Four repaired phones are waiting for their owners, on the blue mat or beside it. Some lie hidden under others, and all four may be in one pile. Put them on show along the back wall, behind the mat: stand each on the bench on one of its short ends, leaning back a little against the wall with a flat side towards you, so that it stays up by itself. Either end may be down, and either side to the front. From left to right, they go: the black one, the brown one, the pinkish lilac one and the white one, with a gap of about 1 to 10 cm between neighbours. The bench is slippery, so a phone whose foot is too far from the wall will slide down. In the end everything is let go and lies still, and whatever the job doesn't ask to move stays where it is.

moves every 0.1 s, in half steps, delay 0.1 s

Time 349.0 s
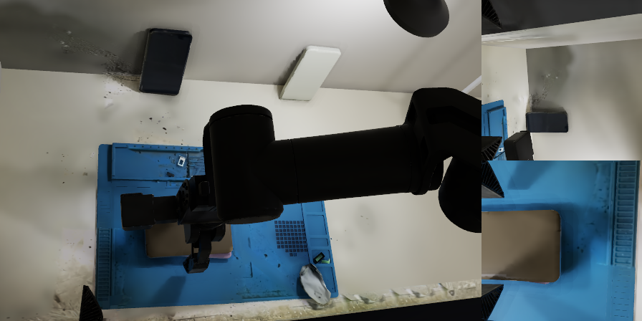C560 R545710307505600500484500599092e601597299 L491654279499523597600499501109e500606139

hold
R502500499501500497460
R502500499501500497460
R497500499500500500460
R500500500500500500460
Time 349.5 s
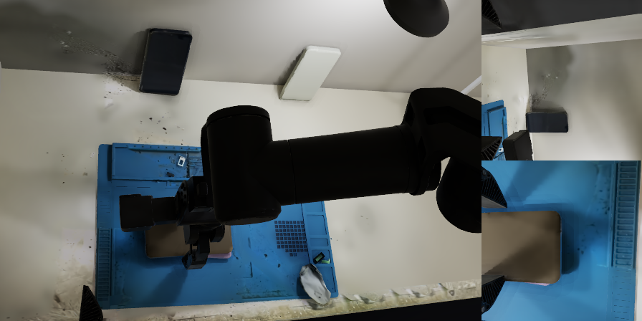C560 R545710307505600501484500599074e601597299 L491654279499523597600499501109e500606139

R500500500500500500460
R500500500500500500460
R500486500
R500472500
R498446508502504506490
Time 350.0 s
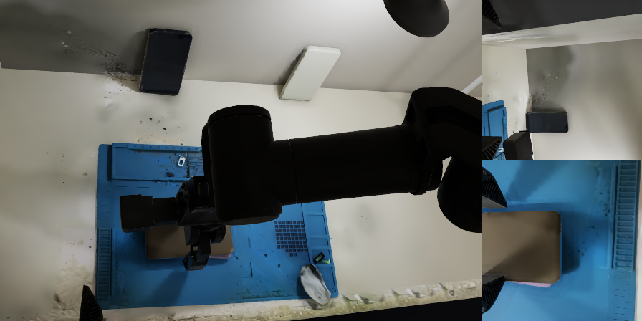C560 R545708306506600500484501599074e603595299 L491654279499523597600499501109e500606139

R497426514501508512490
R498420523499512517490
R497422528500514522490
R499426539501516523490
R500428543500514522490
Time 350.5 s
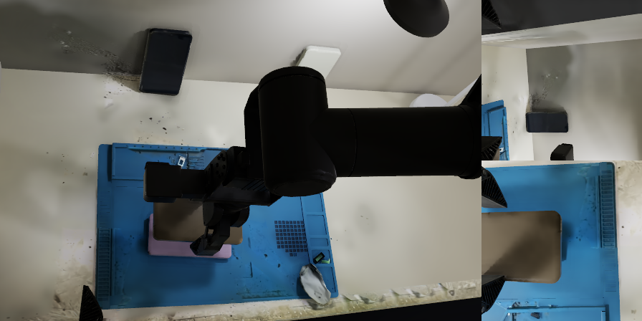C560 R545691311490600499495501600074e615589301 L491654279499523597600499501109e500606139

R500456529502508513490
R499482513
R498496497
hold
hold
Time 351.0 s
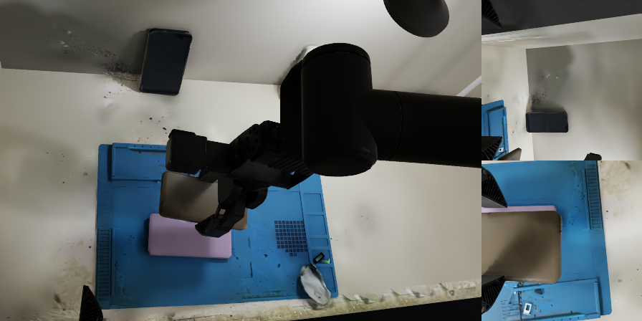C560 R545685314484599500499500600074e624587300 L491654279499523597600499501109e500606139

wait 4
R503496519506512508490
R506492539514522517490
R513496544516526521490
R511498538514526522490
R509498539516528521490
R509498539516528521490
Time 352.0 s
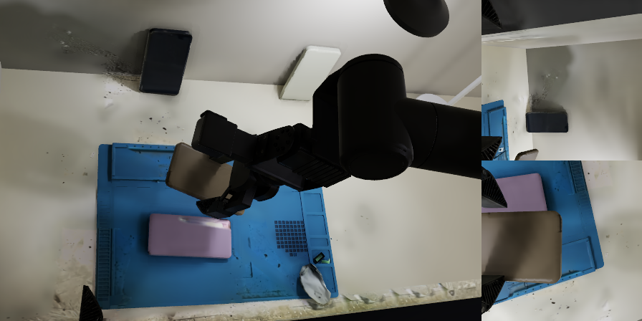C560 R547683327470593521522486596074e636592296 L491654279499523597600499501109e500606139

R507498536514526522490
R511500538514526522490
R509502539516526521490
R509502539515526519490
R506504539515526519490
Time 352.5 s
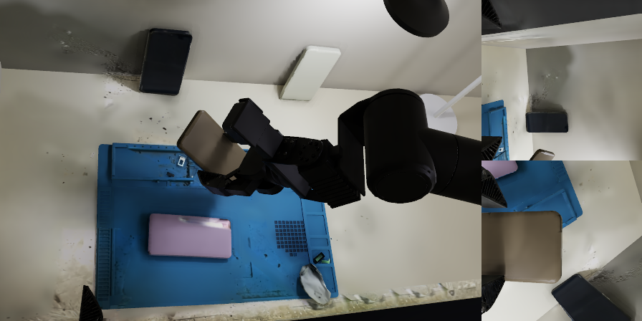C560 R549682338461582542548479585074e646599290 L491654279499523597600499501109e500606139

R509502542516526521490e522544468
R509506539514526522490e520548468
R508508538514528522490
R508510541516528521490
R508510541516526521490
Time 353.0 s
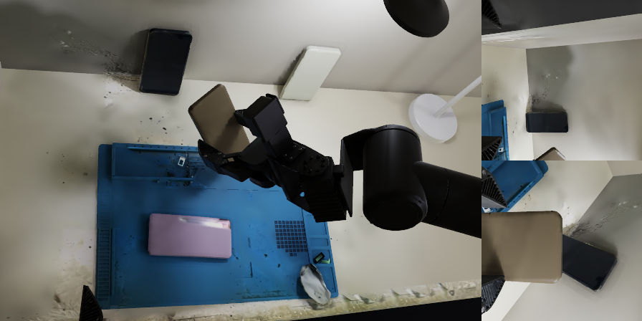C560 R550680351460565565571477567074e650609283 L491654279499523597600499501109e500606139

R506510539515526519490
R505510540515526519490
R502510539516526521490
R505512540516526521490
R504516538514526522490
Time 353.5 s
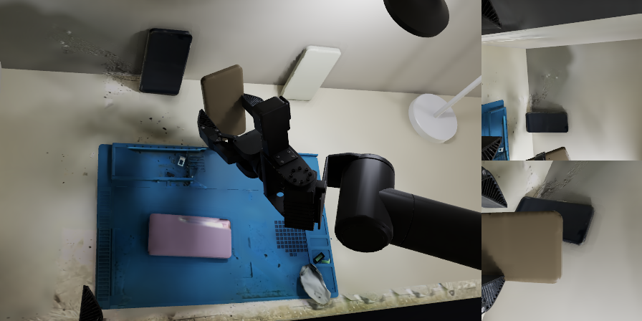C560 R551681362467546582588483545074e645620279 L491654279499523597600499501109e500606139

R503514541514526522490
R502516539516526521490
R502516539516528521490e436558475
R500520540515526519490
R501522542512524518490
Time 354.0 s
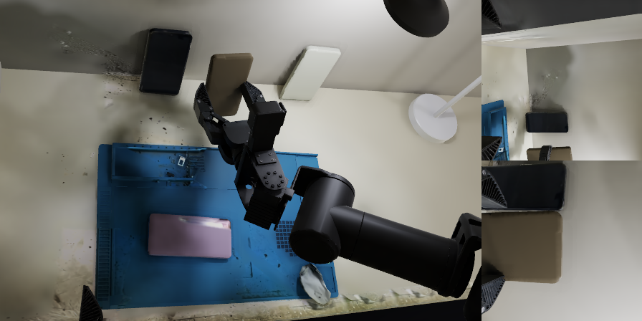C560 R552683374481527594598496521074e632631275 L491654279499523597600499501109e500606139

R501526545507514510490
R497524543
R501516538
R499504524
R498506518
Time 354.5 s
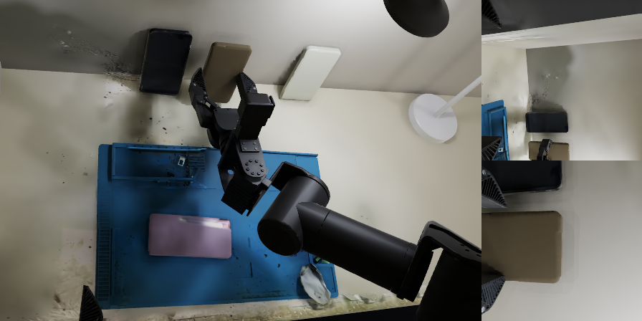C560 R552688383485524596599500515074e620636274 L491654279499523597600499501109e500606139

R497512517
R498512516
R497508514
R496506512
R496506512
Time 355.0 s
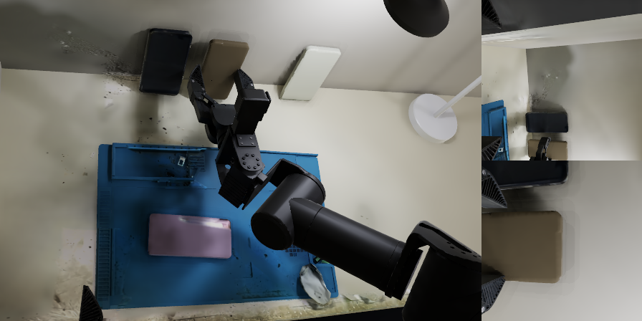C560 R552691386485524596599500515074e615636274 L491654279499523597600499501109e500606139

R498508511
R498506511
R499502506
hold
hold
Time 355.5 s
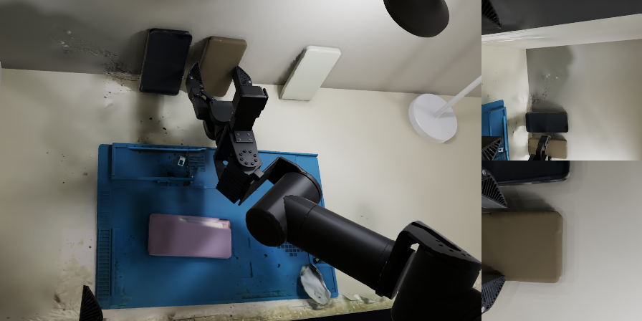C560 R551692388485523596599500515074e611636274 L491654279499523597600499501109e500606139

hold
R499502498499500498518
R499502498499500498518
R500500500500500500516
R500500500500500500508
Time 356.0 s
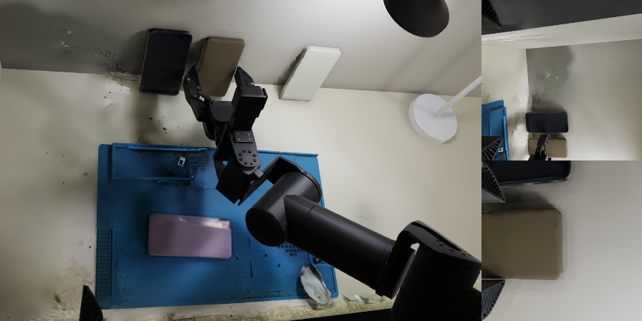C560 R551692388485524596599500515090e612636274 L491654279499523597600499501109e500606139

hold
hold
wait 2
R502494474497494495500
R506488448493490490500
R508488440487482484500
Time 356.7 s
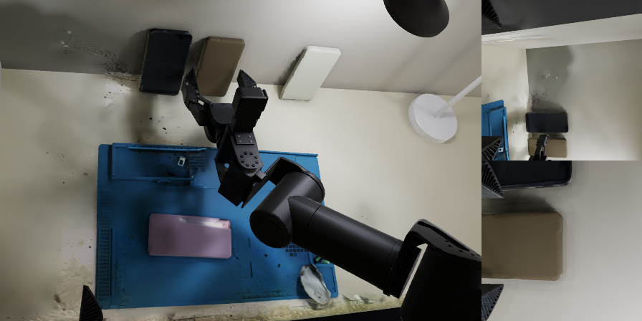C560 R552691384484527595598497518091e619634275 L491654279499523597600499501109e500606139

R501492440482474481500
R501484447483472478500
R499482448483474478500
R496486447483474478500
R496486447483474478500
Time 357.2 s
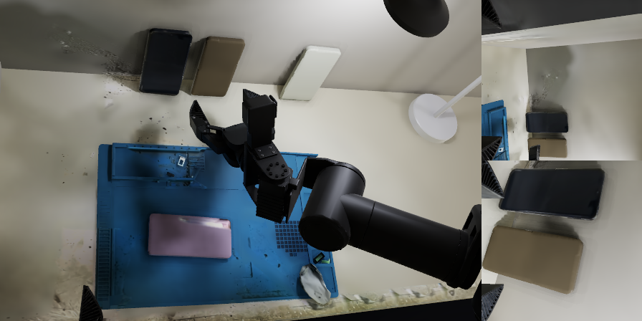C560 R553691368471548583589483542091e639625278 L491654279499523597600499501109e500606139

R496488447483474478500
R495488448483472478500e527464511
R493490449483474478500e518468512
R494490451481476479500
R492490452481474479500
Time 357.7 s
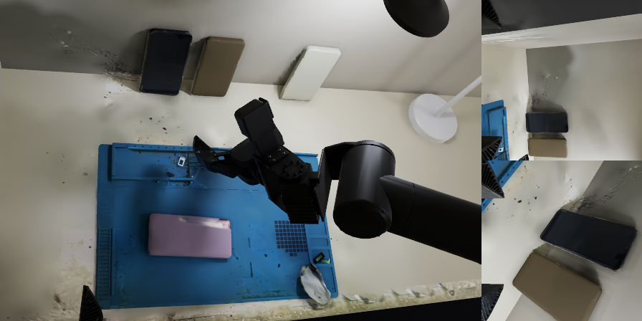C560 R552691353465568564572476565091e645616282 L491654279499523597600499501109e500606139

R492492452483474478500
R491494451483474478500
R489494450483474478500
R489496450483474478500
R487498451484472479500
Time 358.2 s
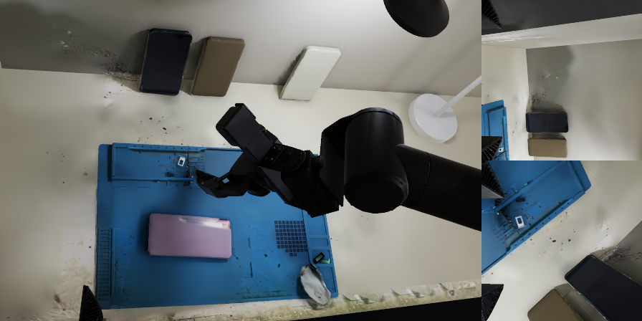C560 R551691339469585542549476584091e641608289 L491654279499523597600499501109e500606139

R489500450483474478500e461486524
R491502451483476478500e453486524
R484502451481474479500
R491504453483474478500
R489504454483474478500
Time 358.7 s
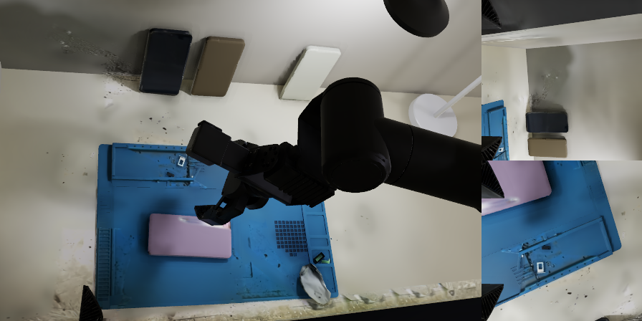C560 R549693324480596520523485596091e630602295 L491654279499523597600499501109e500606139

R490508452482474476500
R490510456485476477500
R492510462488478482500e437458517
R496508472490484485500e449458514
R500508486495490489500
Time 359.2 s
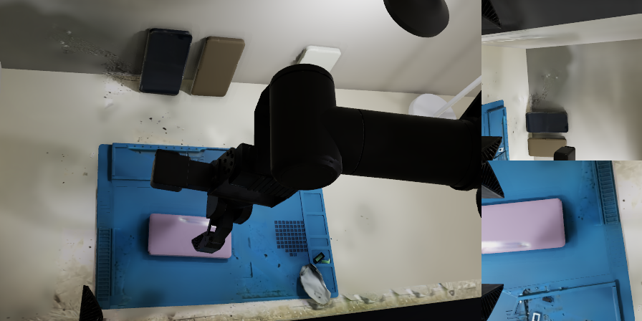C560 R547696312495600503502497600091e616596299 L491654279499523597600499501109e500606139

R498510487497494495500
R499510484
R498508487499498498500e485486503
R496508483498496497500e481482503
R498506494
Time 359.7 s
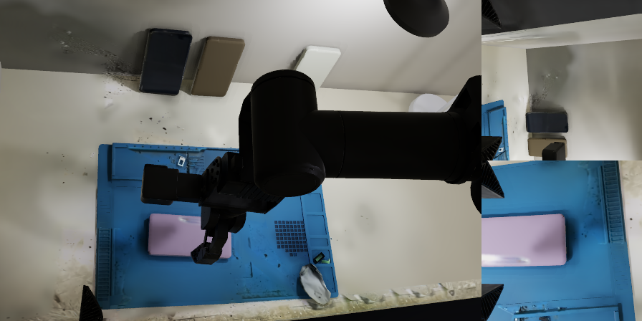C560 R547698308499600501498499600091e611593300 L491654279499523597600499501109e500606139

R496506491499496498500
R498506489
R498504494
R498502497e491492501
R498502497e491492501
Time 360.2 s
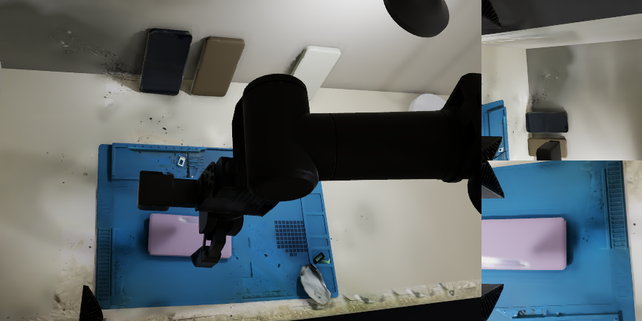C560 R547699307500600499497501600091e609592300 L491654279499523597600499501109e500606139

hold
hold
hold
hold
hold
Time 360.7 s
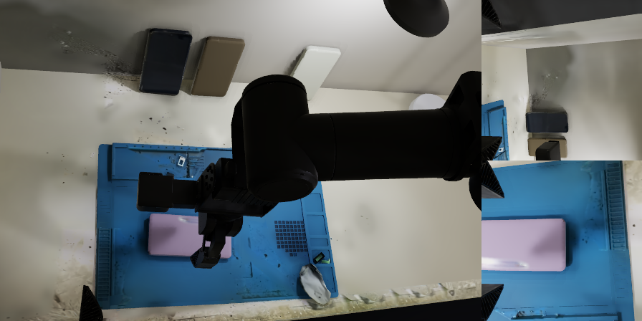C560 R547699307500600500496500600091e608591301 L491654279499523597600499501109e500606139

hold
hold
R502522499499500496500
R503540501
R504546495499498496500
R506528494
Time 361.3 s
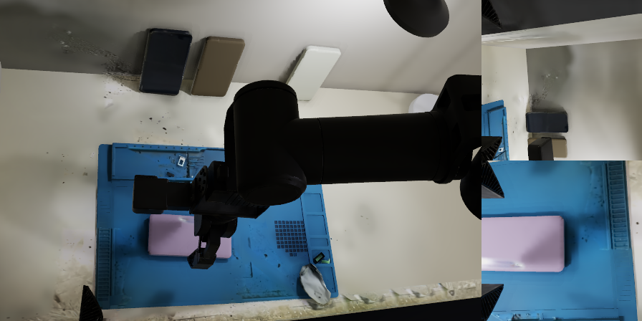C560 R547704308502600501496500600091e606593300 L491654279499523597600499501109e500606139

R503522493
R501524497498500497500
R502526496
R501520497
R503518498501500497500
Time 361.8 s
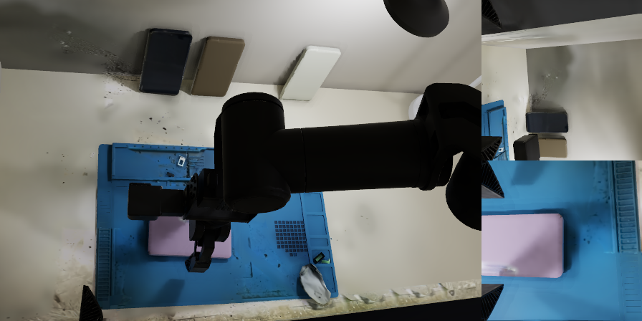C560 R547709307504600500495500600091e603596299 L491654279499523597600499501109e500606139

R502518496
R501518494
R502516496
R501510497
R501504497
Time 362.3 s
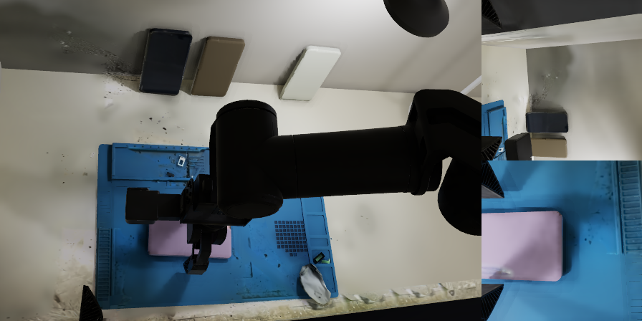C560 R547713307505600500495500600091e602598298 L491654279499523597600499501109e500606139

hold
hold
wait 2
R501502497499498498460
R500502500499498498460
R501500502500500500460
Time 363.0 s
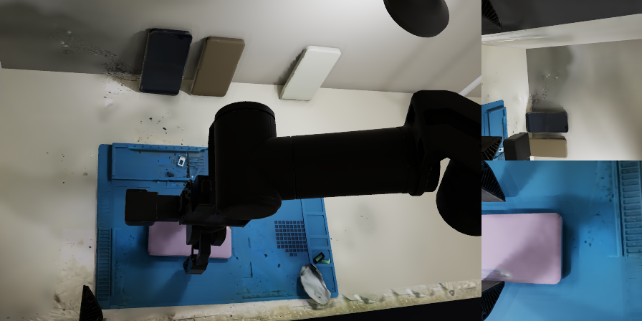C560 R547713307505600499495501600071e602598298 L491654279499523597600499501109e500606139

R501500502500500500460
R501500502500500500460
R500500500500500500460
R500486500
R500472500
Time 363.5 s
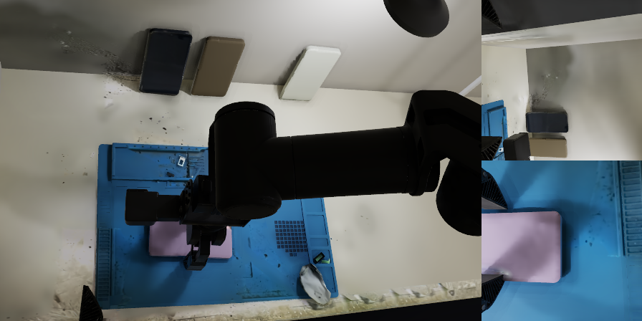C560 R548712306506600499495501600071e603597299 L491654279499523597600499501109e500606139

R497442507502504506490
R496420512502508513490
R499412524502512518490
R504414531502514521490
R509418539501514523490
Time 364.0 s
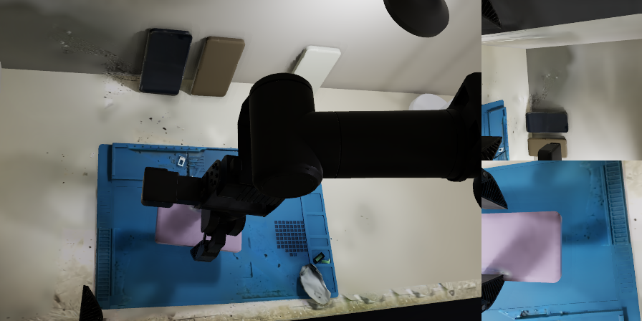C560 R548695309495600499503501600071e613590300 L491654279499523597600499501109e500606139

R511422546502514525490
R505452530502508513490
R501482512
R496496498
hold
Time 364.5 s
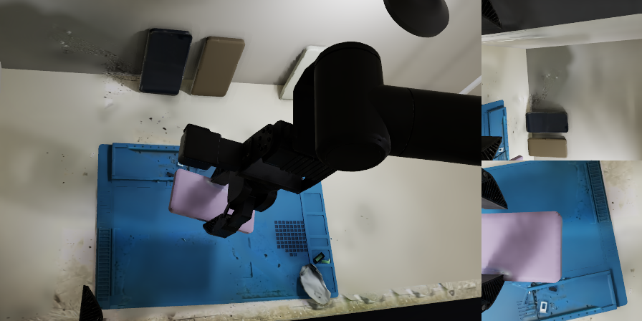C560 R550686315485599501508501600071e627586300 L491654279499523597600499501109e500606139

hold
R509494521509512511490
R522492541518524519490
R534496545518528519490
R531496540518526519490
R528496542517526522490
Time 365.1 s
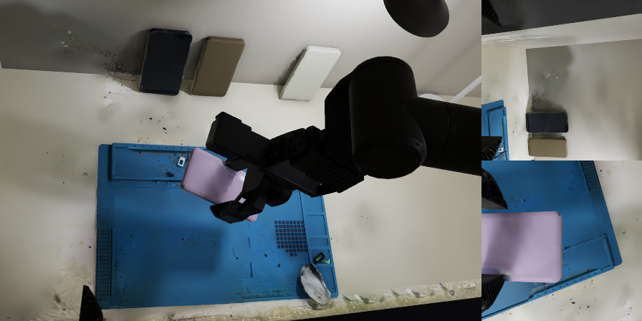C560 R554683325473594519527489596071e639589295 L491654279499523597600499501109e500606139

R529498543517528522490
R530500545519528521490
R528500542519526521490
R529502541519528521490
R528502542517528522490
